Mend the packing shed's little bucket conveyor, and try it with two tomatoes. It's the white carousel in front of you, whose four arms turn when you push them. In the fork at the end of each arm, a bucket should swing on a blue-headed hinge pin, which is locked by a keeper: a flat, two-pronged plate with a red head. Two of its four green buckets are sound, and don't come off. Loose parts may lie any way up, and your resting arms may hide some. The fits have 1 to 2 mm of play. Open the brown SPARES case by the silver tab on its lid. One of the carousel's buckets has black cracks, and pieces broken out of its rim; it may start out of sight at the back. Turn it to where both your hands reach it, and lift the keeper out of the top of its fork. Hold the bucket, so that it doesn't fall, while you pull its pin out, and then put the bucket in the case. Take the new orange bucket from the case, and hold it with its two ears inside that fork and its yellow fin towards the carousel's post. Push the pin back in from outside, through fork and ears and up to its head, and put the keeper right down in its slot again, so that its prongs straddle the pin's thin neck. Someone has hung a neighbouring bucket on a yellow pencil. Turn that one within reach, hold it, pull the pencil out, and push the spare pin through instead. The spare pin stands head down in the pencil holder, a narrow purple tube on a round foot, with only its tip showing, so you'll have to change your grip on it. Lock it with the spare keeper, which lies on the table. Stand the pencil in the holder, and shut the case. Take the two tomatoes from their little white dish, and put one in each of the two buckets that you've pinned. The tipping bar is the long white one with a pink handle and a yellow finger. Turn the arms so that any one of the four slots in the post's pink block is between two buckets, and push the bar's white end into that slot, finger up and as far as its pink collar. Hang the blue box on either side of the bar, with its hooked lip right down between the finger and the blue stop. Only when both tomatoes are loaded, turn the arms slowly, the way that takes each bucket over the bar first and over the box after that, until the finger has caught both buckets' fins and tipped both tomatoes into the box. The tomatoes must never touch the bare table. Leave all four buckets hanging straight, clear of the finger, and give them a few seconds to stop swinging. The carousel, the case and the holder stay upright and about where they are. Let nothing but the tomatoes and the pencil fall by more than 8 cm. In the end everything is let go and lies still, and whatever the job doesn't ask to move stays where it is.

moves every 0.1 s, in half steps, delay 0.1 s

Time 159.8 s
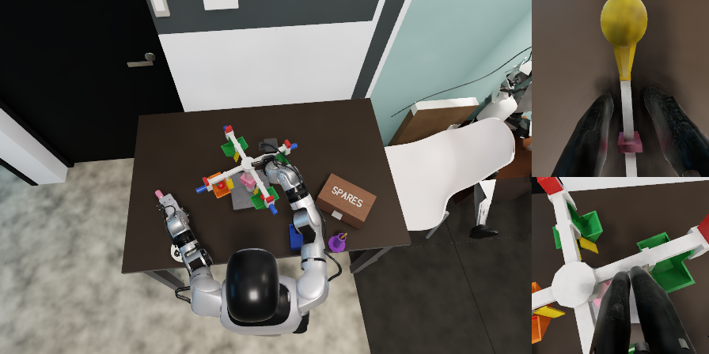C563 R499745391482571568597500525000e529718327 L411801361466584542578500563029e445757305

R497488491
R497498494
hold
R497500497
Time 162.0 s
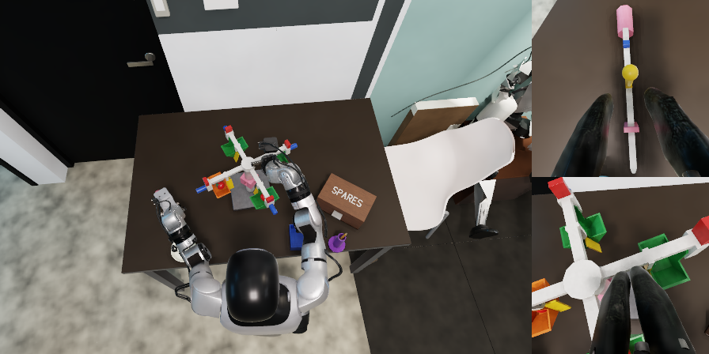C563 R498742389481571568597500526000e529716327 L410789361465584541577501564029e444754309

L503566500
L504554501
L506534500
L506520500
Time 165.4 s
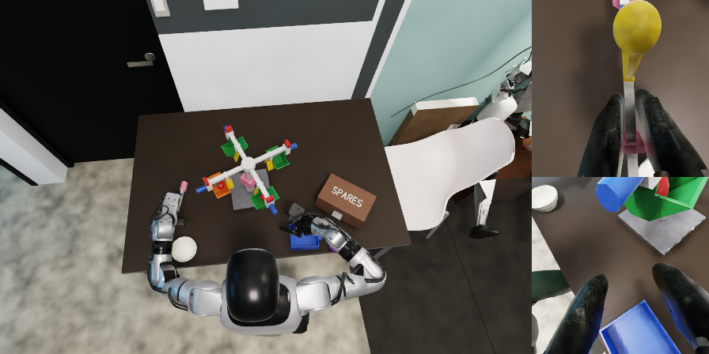C563 R513772342432565534539492592044e571733293 L418786356506585553598504483008e422745293

R417588449482452484500 L563482473496582493493
R433578468479462484500 L563484467497582497493
R459570475480472483500 L559484466499582501493
R486542486487488490500 L563488464504580504493
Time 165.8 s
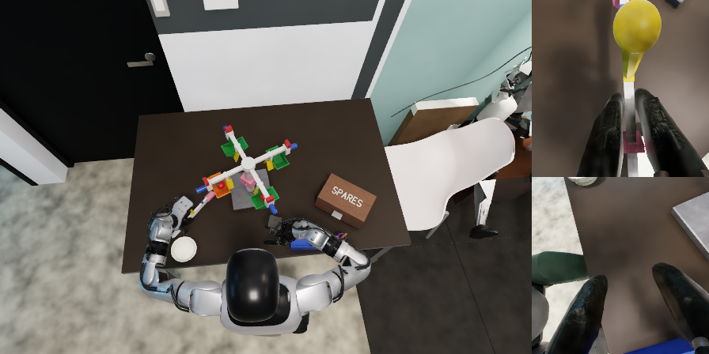C563 R499783334430571510512498599044e565740301 L431785350535586538577496437008e418739290

R496520496494496494500 L568490464507580504493
R503506500 L578498463508582503493
L583506462507582502493
L584520466506576497493
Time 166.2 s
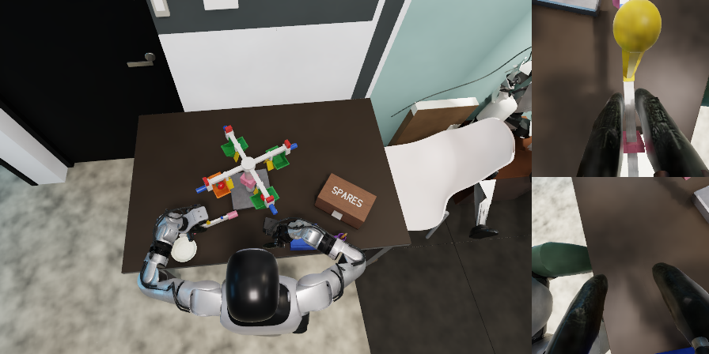C563 R498787333432574504508502600044e562741304 L445786342549586516537497407008e418739291

R499498504 L578532469503570494493
R499498504 L551536481501550496493
L527534491504532499493
L504534501506514500493
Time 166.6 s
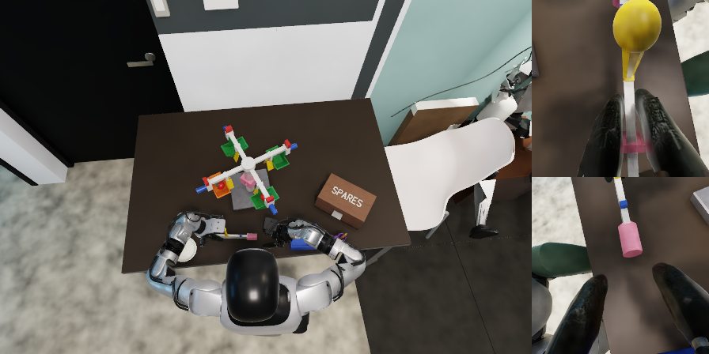C563 R498787333432574504508502600044e562741304 L459792335554584494497495400008e422744295

L497534508506504500493e507506507
L491532511e506506506
L491528511
L493512515504494499493
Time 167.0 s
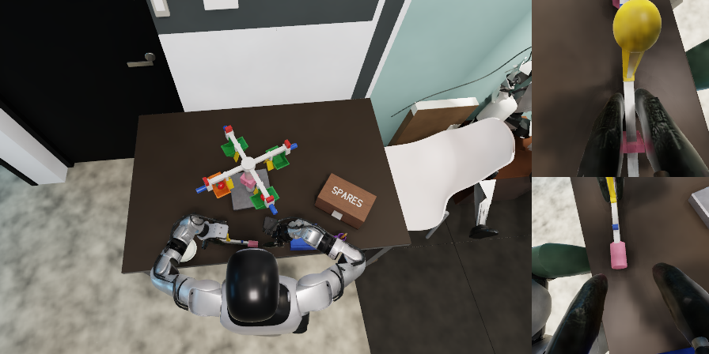C563 R498787333432573505508501600044e562741304 L460799333552585491490495401008e424746296

L494504514504494499493
L493498513504494499493
L491498514503492500493
L491498514503492500493
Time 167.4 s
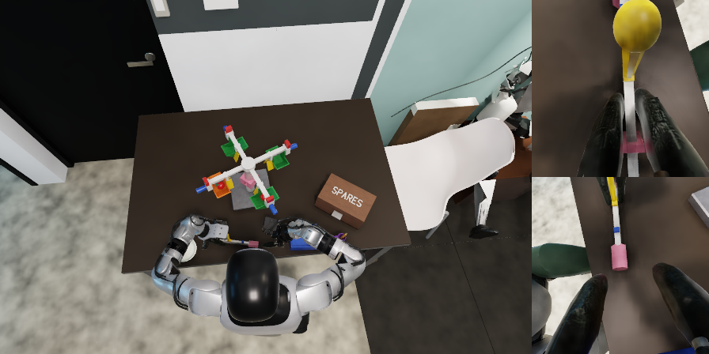C563 R498787333432573505508501600044e562741304 L460800333553584491489496401008e424746296

L493498513503492500493
L493498513503494500493
L494498511503494500493
L493498510503494500493
R490516496500502500500 L497498506503498500493
R478532491497504500500 L500498500500500500493
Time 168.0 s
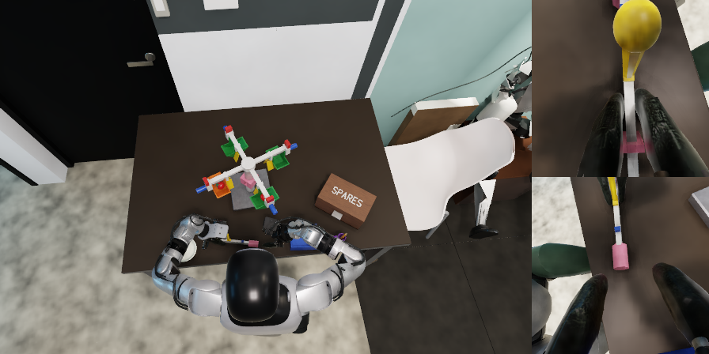C563 R498787333432573504508502600044e561742304 L460800334554584491490496401008e424747296

R466546488496506499500
R465552489496506496500
R469550494497504494500
R473546498
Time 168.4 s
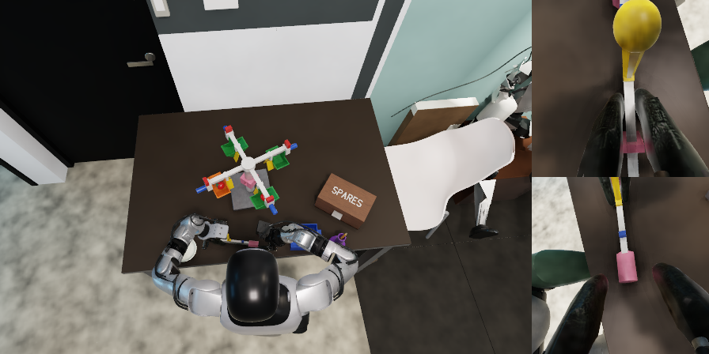C563 R492794331432573505511504599044e557747304 L460800334553584491489496401008e424747296

R479538501
R477530502
R484518504
R491508503
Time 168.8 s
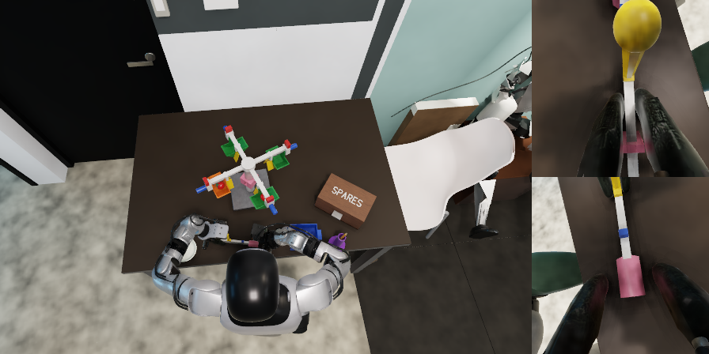C563 R488800331433574505512505599044e553750305 L460800334554584491490496401008e424747296

hold
R497498500
R497498500
R497498500
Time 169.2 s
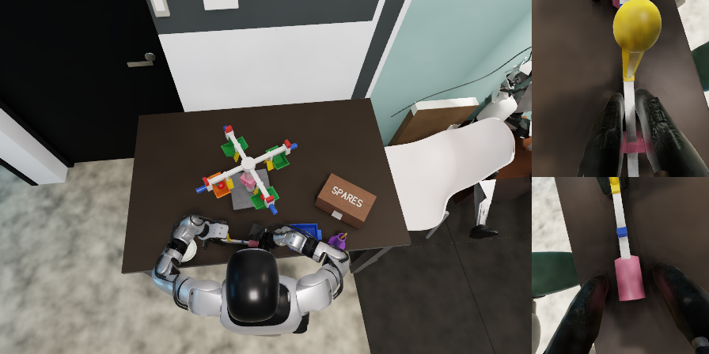C563 R488801331434575505513505599044e552751305 L460800334554584491490496401008e424747296

R497498500
hold
hold
hold
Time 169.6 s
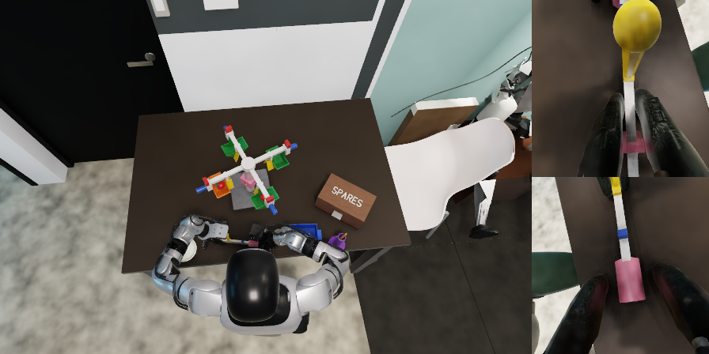C563 R487801331434575505512504599044e552751306 L460800334554584492490496401008e424747296

hold
R500498500499500501460 L500500500500500500523
R500500500499500501460 L500500500500500500523
R500500500499500501469 L500500500500500500518
R501500501500500500478
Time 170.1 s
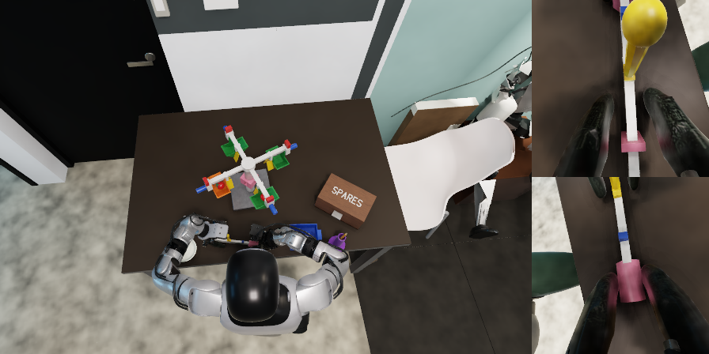C563 R487801331433575505512504599022e552751306 L460800334554584492490496401029e424747296

R500500500500502500478
R500500500500502500478
hold
L489482503
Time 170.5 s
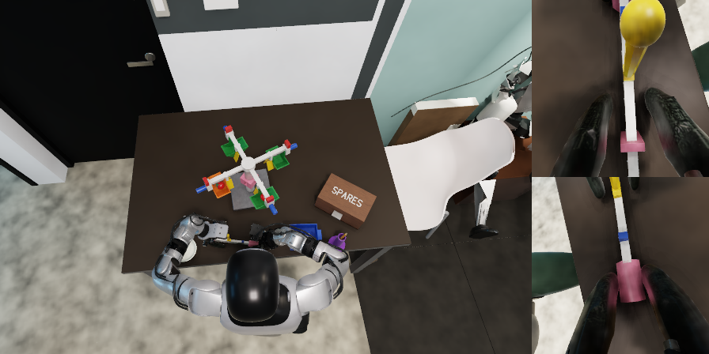C563 R487801331434575505512504599022e552751306 L460800334554584492490496401030e424746296

L476462504
L462440506
L463424508
L476436507506492486500
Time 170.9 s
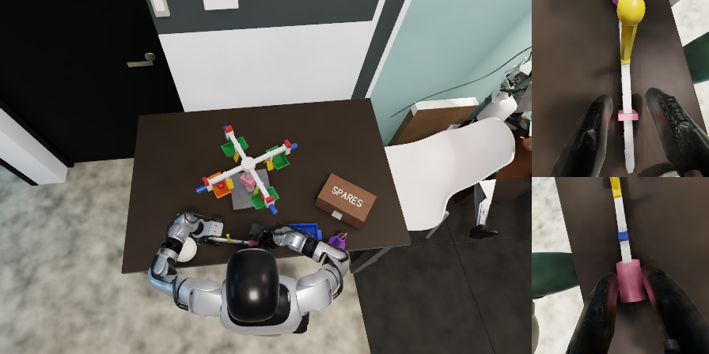C563 R487801331434575505512504599022e552751306 L454794334552585491491496401030e422743295

L491452506510484476500
L504464504518468461500
L513466507523456452500e476486440
R513484499 L518464510529446444500e477486430
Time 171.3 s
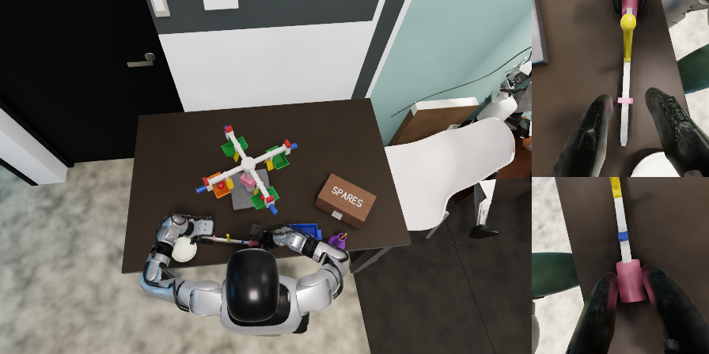C563 R487801331434575505512504599022e552750305 L452788334563578503503501400030e419740289

R526468498 L524460513531442440500
R544454497 L528458512532440438500
R550448494500498500490 L525454515534438440500
R564452500503502494490 L527454513535438441500
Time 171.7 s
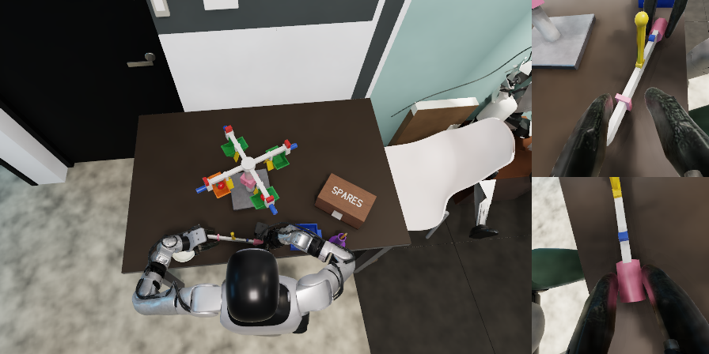C563 R493796331434575506513503599022e557747304 L456785334577552538539509408030e416740276

R571458504506506492490 L527456513534436443500
R595460509497522497490 L528460506531438445500
R613458513489536505490 L527464502529442450500
R616458525486548511490 L524476496523456464500
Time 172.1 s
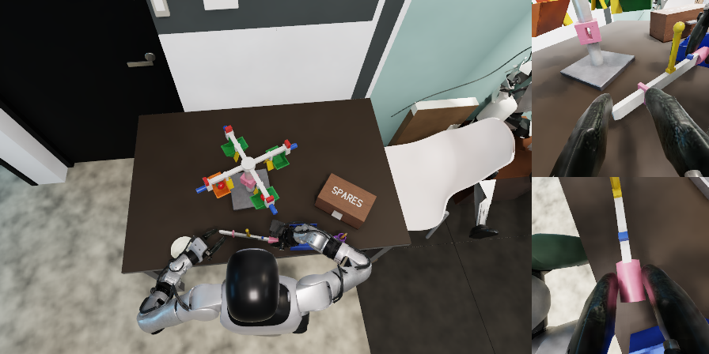C563 R509790331439578511522504598022e566739299 L461779336566516573574504432030e420746266

R604456536487552513490 L521484493516470473500
R599460557500550508490e520470461 L516494490507486487500
R601462572511546503490e513478471 L513500490502496493500
R578462583521530496490 L509504489
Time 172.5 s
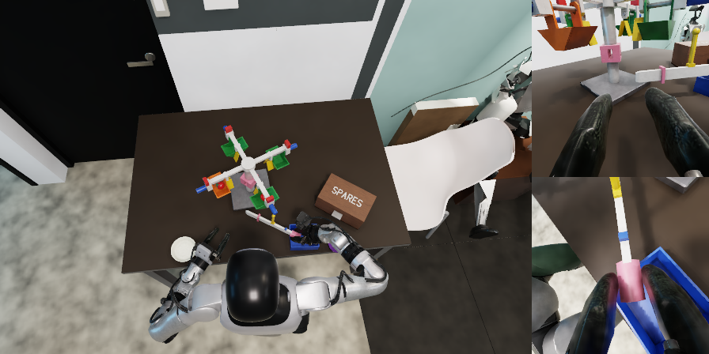C563 R527784336440577523549512587022e573731290 L463776337553499585585500447030e425753261

R559462584524516491490 L509504489
R529474570514508492490 L509504489
R513486557506506494490 L509506489
R498498538 L507504493
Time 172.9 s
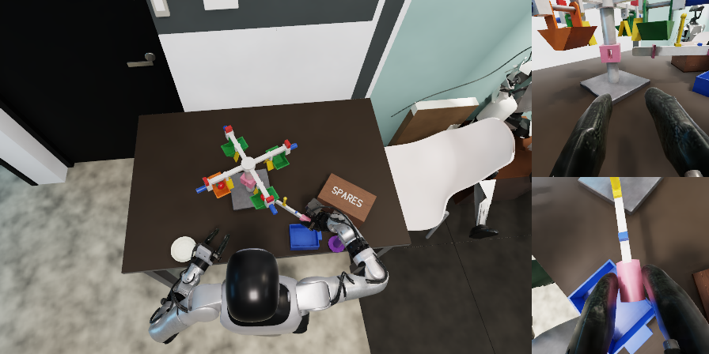C563 R533779349444574537557502582022e572730292 L463776337553500585585499447030e425753261

R491504528497504497490 L504502496
R495504515 L503500497
R504502510
R513500507
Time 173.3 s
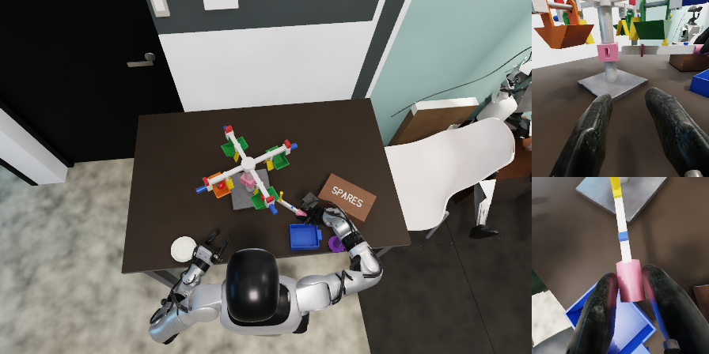C563 R531779352444575536557503582022e570732296 L464776336553500585585498447030e426753260

R511498509
R510498507
R510498507
R506498506
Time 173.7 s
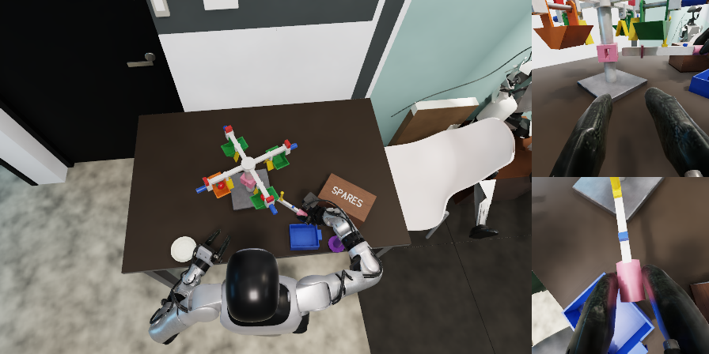C563 R531779353445575536558503582022e570732296 L464776336553500585585498447030e426753260

R504498504
R503498503
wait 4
R496494504499500499490
R493492507
